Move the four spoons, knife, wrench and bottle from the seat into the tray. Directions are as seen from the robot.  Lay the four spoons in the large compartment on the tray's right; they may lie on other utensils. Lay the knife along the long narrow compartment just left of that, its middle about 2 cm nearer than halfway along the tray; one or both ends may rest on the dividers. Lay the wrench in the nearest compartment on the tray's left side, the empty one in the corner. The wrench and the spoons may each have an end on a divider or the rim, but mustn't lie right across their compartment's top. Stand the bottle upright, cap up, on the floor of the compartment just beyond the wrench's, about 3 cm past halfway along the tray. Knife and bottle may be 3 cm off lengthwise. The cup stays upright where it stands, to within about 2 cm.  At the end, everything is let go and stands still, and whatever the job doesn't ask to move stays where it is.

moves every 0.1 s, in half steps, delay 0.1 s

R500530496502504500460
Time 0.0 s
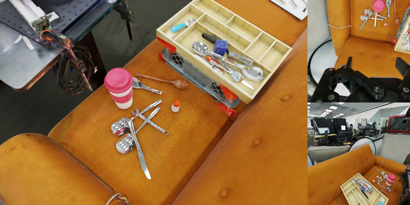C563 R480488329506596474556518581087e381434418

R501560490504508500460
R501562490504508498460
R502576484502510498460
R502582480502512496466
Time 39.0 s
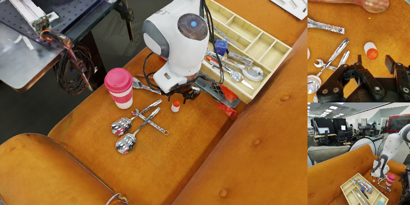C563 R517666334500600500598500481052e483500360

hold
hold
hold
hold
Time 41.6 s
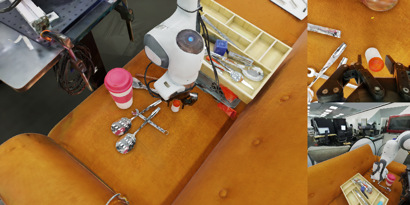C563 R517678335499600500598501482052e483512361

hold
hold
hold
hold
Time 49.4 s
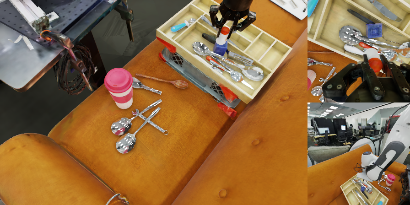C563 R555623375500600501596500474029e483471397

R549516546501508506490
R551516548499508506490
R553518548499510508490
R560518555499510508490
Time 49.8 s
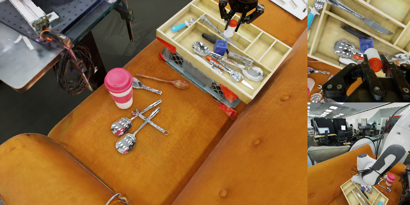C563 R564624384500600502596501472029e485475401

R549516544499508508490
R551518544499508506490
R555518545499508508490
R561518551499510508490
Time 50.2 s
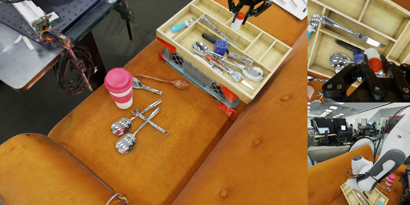C563 R572624394500600504595501470029e486481405

R550518538497508508490
R550530538495508507490
R550542540495506507490
R539540527495506507490
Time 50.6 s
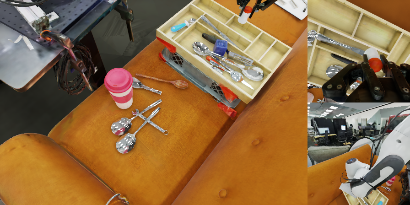C563 R580625402499600505595503468029e488487408

R538556522495506506490
R534568518495506506490
R529580511495506506490
R524584505495504506490
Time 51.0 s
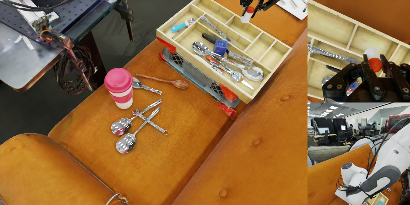C563 R585632408499600504595503468029e490497409

R516572500495504506490
R511562495495504506490
R507552491497506506490
R506542487497506506490
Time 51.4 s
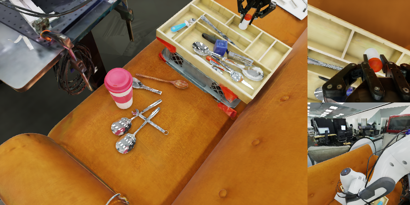C563 R586641410499600504595503468029e490507409

R502536484497506506490
R500530482497506506490
R500528482497506506490
R498528482497506506490
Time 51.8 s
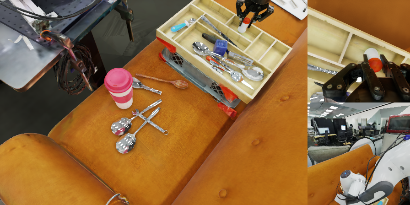C563 R587645410499600504595502469029e490512409

R498528482497506506490
R496528481497506506490
R496522483497508506490
R496516483497508506490
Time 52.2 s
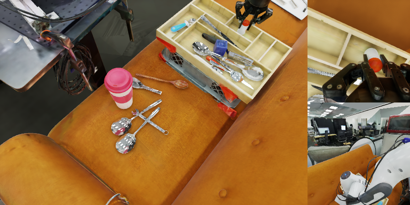C563 R587647410499600503595502469029e490515409

R496512483497506506490
R494508481497506506490
R494508481497506506490
R496508483500506504490
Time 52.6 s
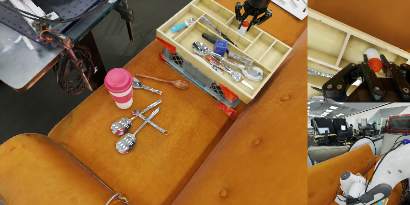C563 R587648409498600502594503467029e490516408

R497506492
R496506498
R496506502
R496506504
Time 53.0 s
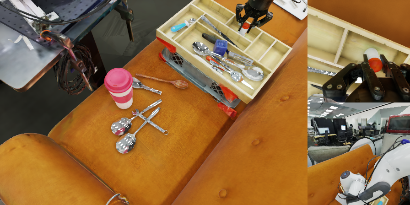C563 R587648407497600503594504465029e490517407

R496506504
R496506504
R496506504
R496506504
R496506504
R496506504500500500516
R496506504500500500516
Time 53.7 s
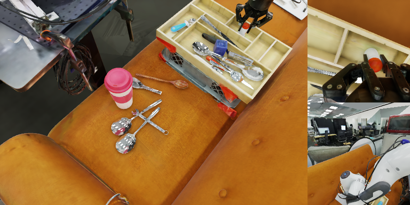C563 R587648407497600503594504466029e490517407

R496506504500500500516
R500500502500500500509
R508490499
R514484498
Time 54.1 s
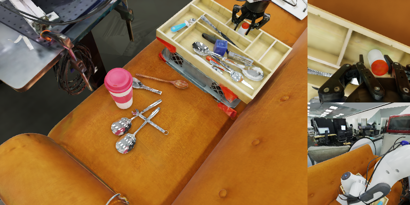C563 R585651408495600503594505466045e490518407

R512486497
R506490497
R500494496
R498496496
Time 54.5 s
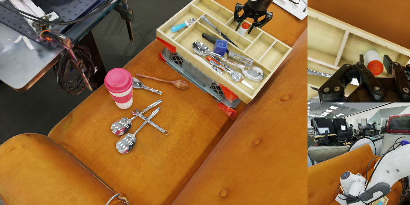C563 R587649408497600503594504466045e490518407

R496496496
R496496498
R498468498
R498438500
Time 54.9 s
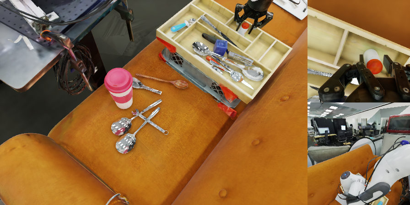C563 R587649407497600503594504466045e490516407

R491406495500492502500
R477384493500486504500
R453368485502470504500
R430362480503456506500
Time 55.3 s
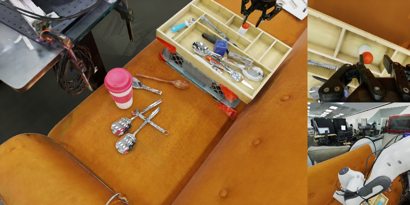C563 R590635406499600502595502469045e490505407

R409384472505450507480
R395410466507450507480
R399438468507456505483
R397466464506458501492
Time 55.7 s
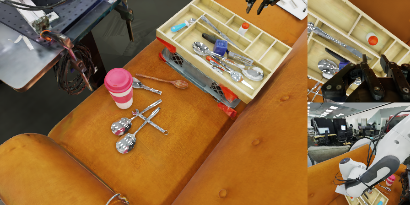C563 R581620400495600503599506490024e488487405

R400482460506460499500
R396490456506460499500
R421492469506468499500
R423488467506468499500
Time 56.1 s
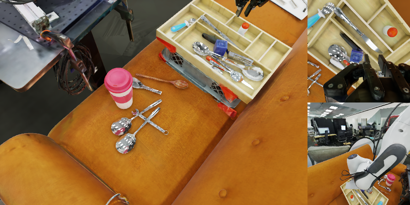C563 R568619393493600503600507507024e485476401

R423488465506466499500
R416488458506462499500
R433488466504470496500
R432488464504470496500
